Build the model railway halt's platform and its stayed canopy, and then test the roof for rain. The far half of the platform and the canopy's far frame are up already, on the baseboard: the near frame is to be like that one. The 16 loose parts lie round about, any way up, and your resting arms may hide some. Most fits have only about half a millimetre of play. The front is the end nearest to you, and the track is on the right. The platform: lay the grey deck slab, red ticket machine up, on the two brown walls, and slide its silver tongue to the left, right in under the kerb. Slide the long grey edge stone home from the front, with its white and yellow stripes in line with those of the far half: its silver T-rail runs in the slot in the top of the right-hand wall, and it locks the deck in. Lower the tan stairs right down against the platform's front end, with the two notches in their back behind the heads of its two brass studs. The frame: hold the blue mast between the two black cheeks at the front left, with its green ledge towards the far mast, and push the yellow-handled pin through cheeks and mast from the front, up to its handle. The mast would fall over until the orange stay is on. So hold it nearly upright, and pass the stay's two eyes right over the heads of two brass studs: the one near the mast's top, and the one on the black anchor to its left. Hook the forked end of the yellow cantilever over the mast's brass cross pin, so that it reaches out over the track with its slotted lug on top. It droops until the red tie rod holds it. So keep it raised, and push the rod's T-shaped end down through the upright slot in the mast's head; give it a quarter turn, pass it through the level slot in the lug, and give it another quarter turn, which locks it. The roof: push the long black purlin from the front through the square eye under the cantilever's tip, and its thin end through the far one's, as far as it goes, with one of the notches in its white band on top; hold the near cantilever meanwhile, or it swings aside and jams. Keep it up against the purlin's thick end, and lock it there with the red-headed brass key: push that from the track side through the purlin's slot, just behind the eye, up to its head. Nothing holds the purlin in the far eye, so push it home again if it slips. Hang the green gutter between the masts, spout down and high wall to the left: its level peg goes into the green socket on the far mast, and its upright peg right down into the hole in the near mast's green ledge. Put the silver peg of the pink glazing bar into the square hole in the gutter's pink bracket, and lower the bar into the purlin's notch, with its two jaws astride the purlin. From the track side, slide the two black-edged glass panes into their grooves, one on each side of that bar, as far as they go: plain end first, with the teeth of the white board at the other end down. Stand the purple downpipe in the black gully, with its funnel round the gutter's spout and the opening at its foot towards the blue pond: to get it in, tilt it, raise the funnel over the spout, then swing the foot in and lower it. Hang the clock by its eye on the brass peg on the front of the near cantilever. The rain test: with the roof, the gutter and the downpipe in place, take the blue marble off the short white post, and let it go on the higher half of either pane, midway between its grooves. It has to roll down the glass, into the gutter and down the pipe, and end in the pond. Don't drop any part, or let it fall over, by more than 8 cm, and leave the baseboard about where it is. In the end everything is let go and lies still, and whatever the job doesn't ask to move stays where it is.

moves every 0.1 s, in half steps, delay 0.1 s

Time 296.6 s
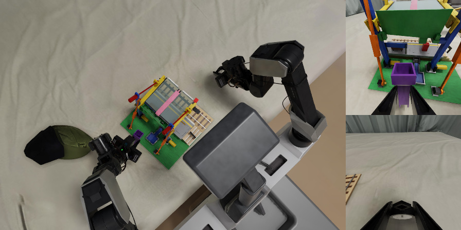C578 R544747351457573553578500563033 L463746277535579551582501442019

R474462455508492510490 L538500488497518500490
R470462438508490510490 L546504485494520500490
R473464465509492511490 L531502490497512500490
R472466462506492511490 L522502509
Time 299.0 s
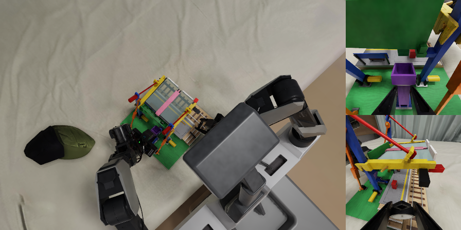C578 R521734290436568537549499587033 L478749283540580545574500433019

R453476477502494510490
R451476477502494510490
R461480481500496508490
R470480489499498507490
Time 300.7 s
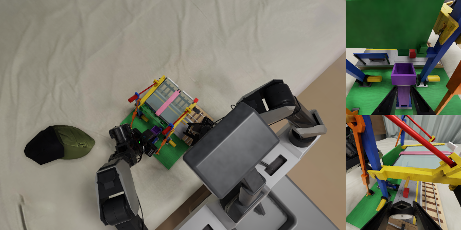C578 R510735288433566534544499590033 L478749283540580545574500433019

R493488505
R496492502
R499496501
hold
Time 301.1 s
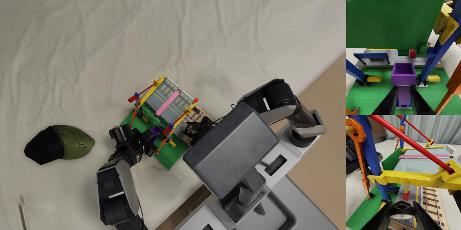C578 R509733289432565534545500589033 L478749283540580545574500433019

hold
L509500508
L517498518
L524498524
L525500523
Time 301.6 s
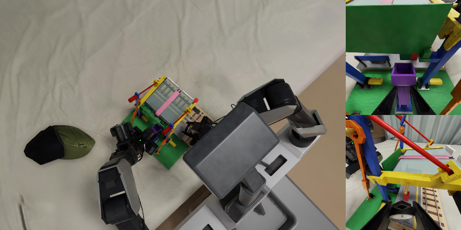C578 R509733289432565534545500589033 L479748286540580546575501434019

L526498518503502494490
L525494517507502490490
L516496509507502493490
L512498508515500486490
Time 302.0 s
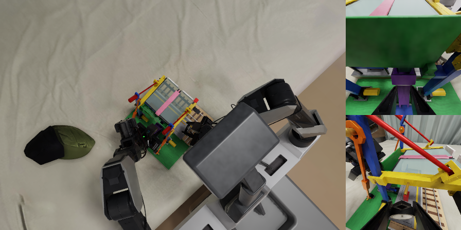C578 R509733289432565534545500589033 L483748289543577548575500434019

L512498508523500478490
L509506502524500476490
L506506505526500475490
L506506505518498471490
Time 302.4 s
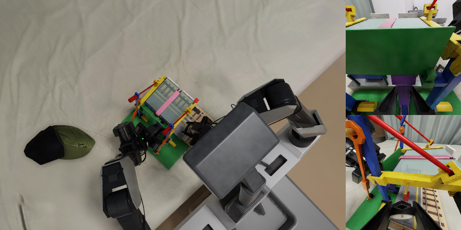C578 R509733289432565534545500589033 L486746292554558560574500433019

L506506505512498468490
L501506501506498481490
L500508497
L500502497
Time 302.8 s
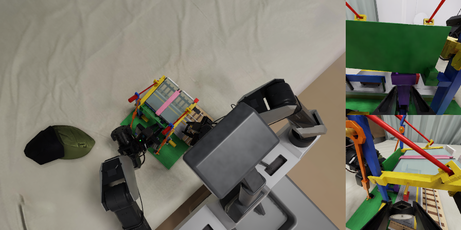C578 R509733289432565534545500589033 L487747293561547564575493434019

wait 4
L500504497
L500506497501502499490
L499508499
L496510502
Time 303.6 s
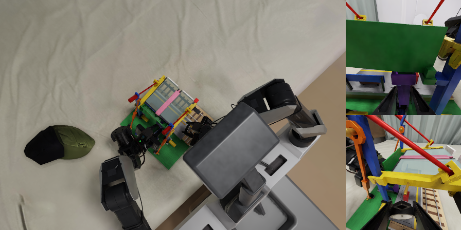C578 R509733289432565534545500589033 L487747292562546564574492434019

L496508504503500503490
L496506504
L497506503503500503490
L496506502504500504490
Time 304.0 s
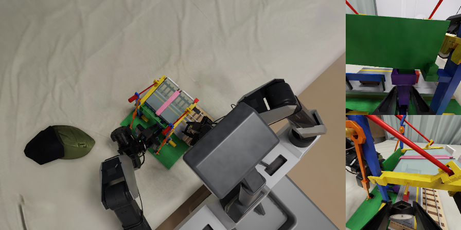C578 R509733289432565534545500589033 L487748293562545564574494433019

L500508500506500503490
L500508500
L500510497507500501490
L500508494507500501490
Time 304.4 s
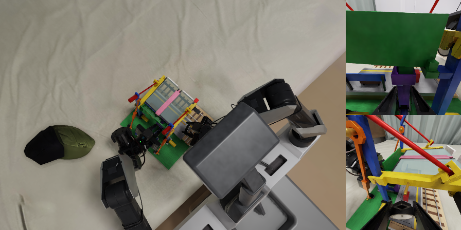C578 R509733289432565534545500589033 L487749293561543566574498433019

L501508496
L500504497
hold
hold
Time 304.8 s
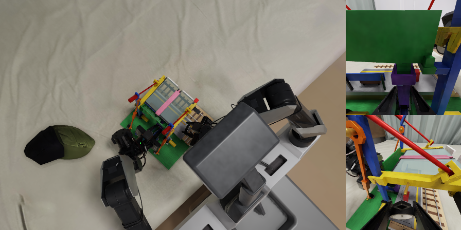C578 R509733289432565534545500589033 L487749293561542567574499433019

hold
hold
L500504500500500500514
L500502500500500500509
L500502500500500500506
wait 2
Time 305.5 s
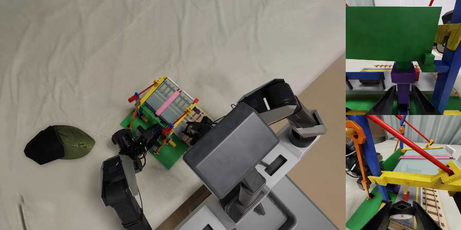C578 R509733289432565534545500589033 L487750293561542567574499433027

hold
R496498504 L483488482
R491494510500500503490 L467476465
R488498513 L454468459
R488506513 L453462460
R485506514 L451468464495494506500
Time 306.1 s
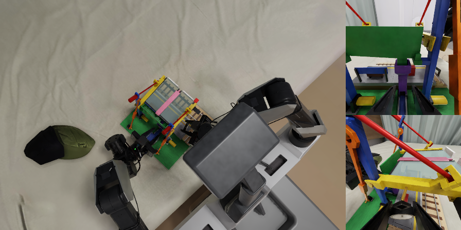C578 R507732291431564535546500589033 L480746285562542567574499432027

R485504514 L449474470491492510500
R488506513 L454482485485490516500
R489508512 L460490496478488518500
R493510507 L466492505478488518500
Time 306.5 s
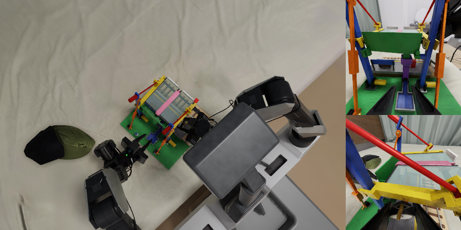C578 R504732293431563535546501589033 L472745280553556564578496438027

R497512503 L468492506478488518500
R501512501 L469492504478488518500
R501508501 L471492506480488517500
R500506500 L486492506489494509500
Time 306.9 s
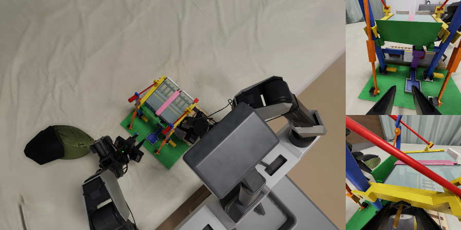C578 R504733294431563535546501589033 L464745279538572557585497447027

R500504500 L488494505489496509505
R500504500 L486498501485494511505
R500504500 L485494505488494511500
R500504500 L495494506493496505500
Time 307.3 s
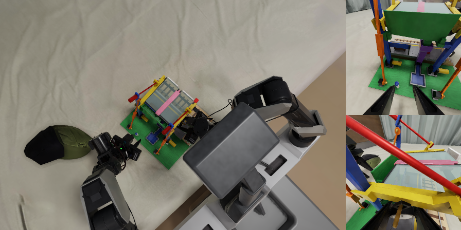C578 R504734294431563535546501589033 L460745279531580551587498451031

L495496506493498505500
L492498503490496508500
L489498503489496509500
L490500502488496508500
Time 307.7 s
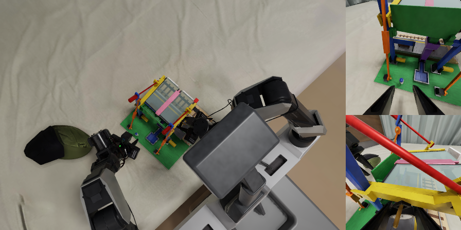C578 R504734294431564535546501589033 L458745279525585547589499454031

L495498506493496505500
L502498507
L506500503
L504500501
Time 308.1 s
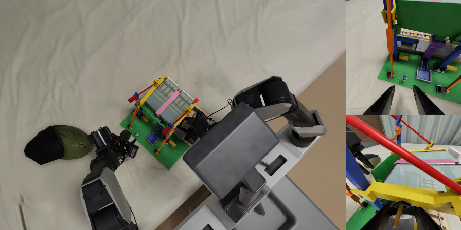C578 R504734294431564535546501589033 L457744279523587545589500455031

L504500501
L504500501
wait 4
R501500501500500500514
R501500501500500500510
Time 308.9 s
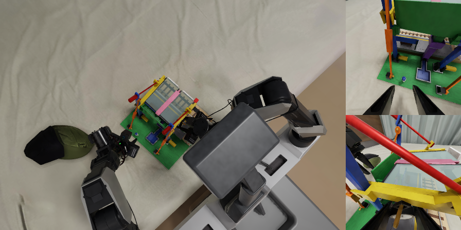C578 R504734294431564535546501589034 L457744280523587545589500455031

R500500500500500500507
R500498497
hold
hold
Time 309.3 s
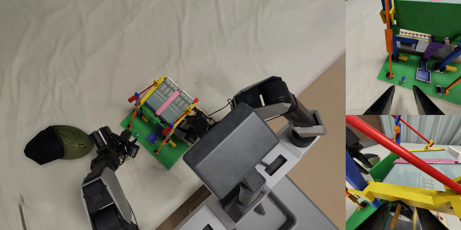C578 R504734294431564535546500589043 L457744280523587545589500455031

R519478488 L505518510
R538458478 L510536519
R530462481 L509532514
R538474475 L509524508
R555488469499500499500 L505518510
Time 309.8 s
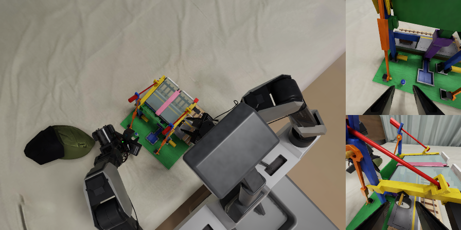C578 R510729291431564536546500589043 L459750282523587544589499455031

R563490457 L502518513
R556484489497498497477 L505522510
R550486513495498493477 L505524510
R534488522496502496488 L506516508
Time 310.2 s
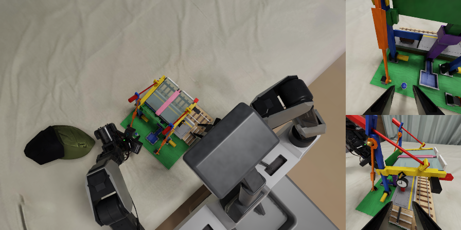C578 R521728287433566534545500589027 L459753284523587544589500455031

R517492529497502497485 L502508504500500500469
R507496534498500496486 L500500503501500501469
R508498536501502496495 L497498503501500501483
R504496531 L500498503500502500490
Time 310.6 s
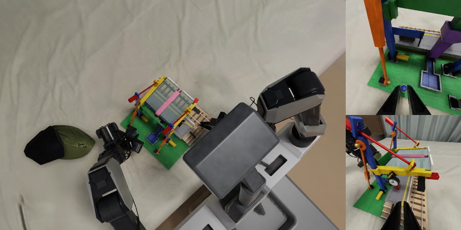C578 R524727292435568532545501589003 L460754284522587544589500455012

R506498524498500496500 L500498503500502500490
R505500521 L500498503503500500490
R504496520
R502498518
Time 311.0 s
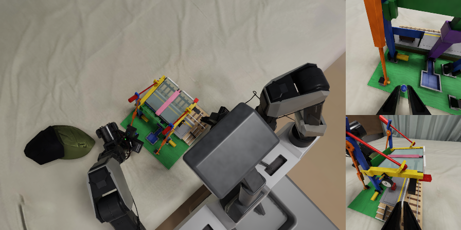C578 R525727296436570532545500589003 L460754284522587544589500455012

R504498517
R504498514
R503498508
R502500504
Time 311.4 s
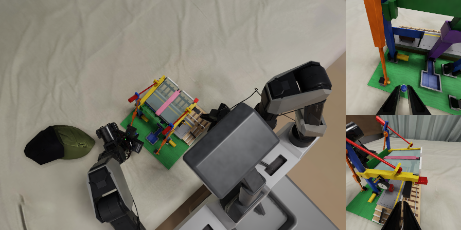C578 R524727299436569532545500589003 L460754284522587544589500455012

hold
hold
hold
hold
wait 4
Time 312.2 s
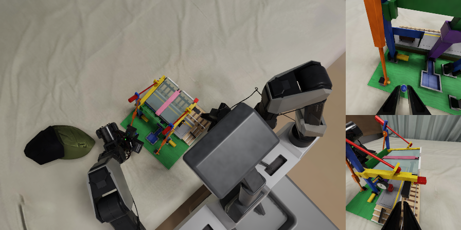C578 R525727299436570532545500589003 L460754284522587544589500455012

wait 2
L500500500500500500514
L500500500500500500509
L499500499499500501506
L498502496
hold
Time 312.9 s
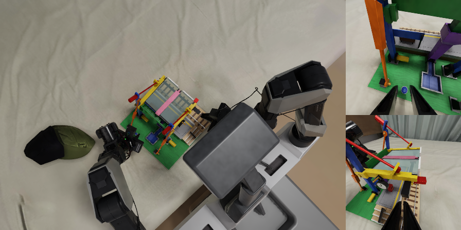C578 R525727299436570532545500589003 L460754285523586546589500455020

hold
L501498499
L501496501
L501496501
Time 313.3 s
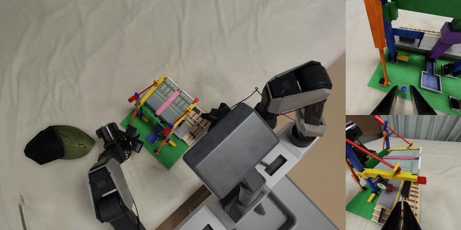C578 R525727299436570532545500589003 L460754285523587545589500455020

hold
hold
hold
L500500500500500500480
L500500500500500500480
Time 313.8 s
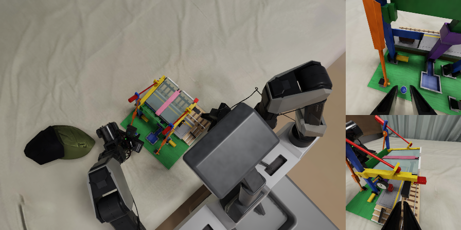C578 R525727299436570532545500589003 L460754285523586545589500455009

L500500500499500499492
L501504499499500499492
L500502500500500500492
hold
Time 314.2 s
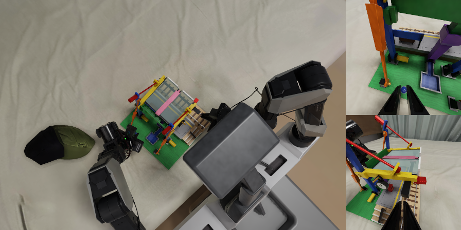C578 R525727299436570532545500589003 L460753285523587545589500455009

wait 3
R497500503499500499500 L500490500
R496502504 L499478501
R492500509 L500472503
R491500510 L497466506
R489500509 L499468504
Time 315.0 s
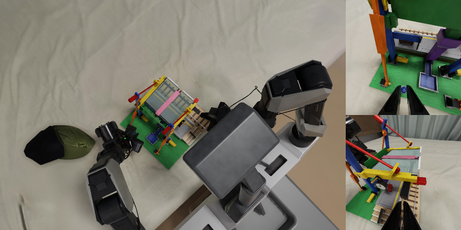C578 R524727300436570532545501589003 L460750285523587544589499454009

R490500508 L499472501
R492500506 L499478501
R495500506 L499488501
R495498506 L499494501
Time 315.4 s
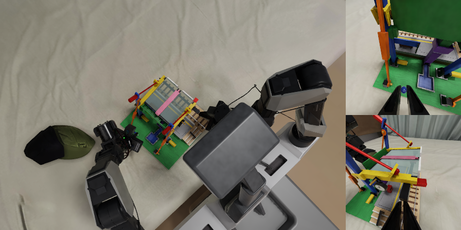C578 R523727301437571531544501590003 L460747285523587544589500454009

R500496500
R504494496
R508496491
R508496488
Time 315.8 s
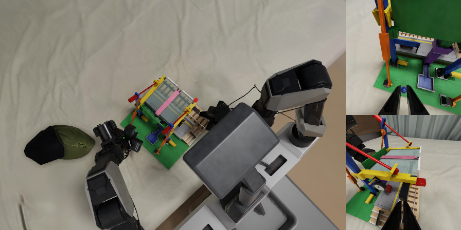C578 R524727301437571532545500589002 L460746285523587544589500455009

R507494490
R500494494
R497494497
R496494499
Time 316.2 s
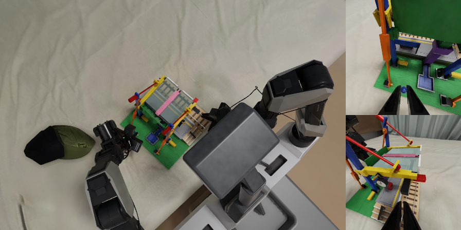C578 R525727299438572531544499590002 L460746285523587544589500455009

R496494499
R496494499
R497494500
R497496500
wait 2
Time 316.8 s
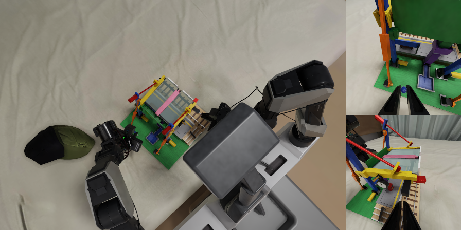C578 R525727299437571531545500589002 L460746285523587544589500455009

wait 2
R511490502500496503500 L514480518
R524482506500490503500 L527458535
R527476508500488503500 L535448545501502501492
R519474520502484507500 L530440535
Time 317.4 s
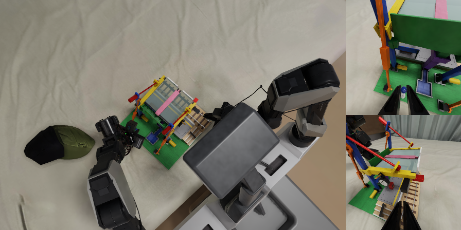C578 R528725299435570528540500592002 L463742289522587544590499456009

R516478527500480508500 L528436525
R516482533500482508500 L524434521500502500492
R515480535500482508510 L525430520
R515478535502482507510 L526430516
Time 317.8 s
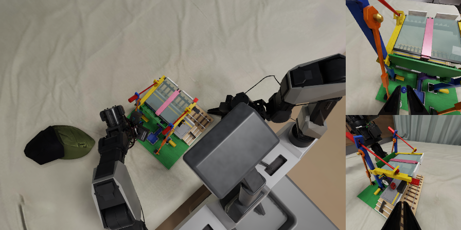C578 R531721302428567516524503597004 L468730293522588542589499455009

R516478536502484507506 L528432514
R520480534502482504516 L536436516
R520482534502480504516 L546442517
R516480536500482506508 L549448517
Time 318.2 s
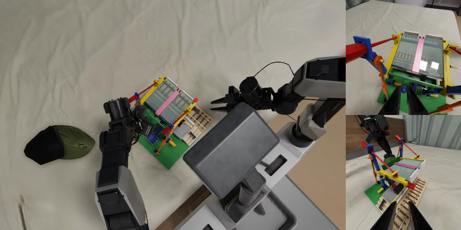C578 R533716307422562502505503600026 L475716296522588543590499456009

R518482537502484504516 L558462522
R518484537502482504516 L565474529
R517486534502482504509 L571486526
R517492534500484503515 L572502527
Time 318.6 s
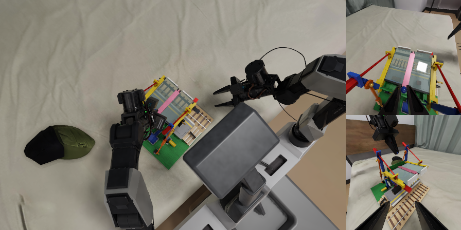C578 R536713312419558489489502599043 L485708301522587544590500456009

R519496533499482504514 L571512532501502499492
R516498533500482503508 L570516530
R516506533499484501505 L564524528
R516510527496486502500 L557526527
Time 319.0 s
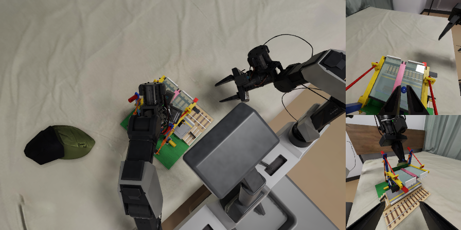C578 R538710317419554479475499597057 L496709306522586545590500456009

R515512525496488499500 L548528522
R512510519496490499500 L539526516
R508508515496494499500 L526518510
R508512512496492499500 L514522505
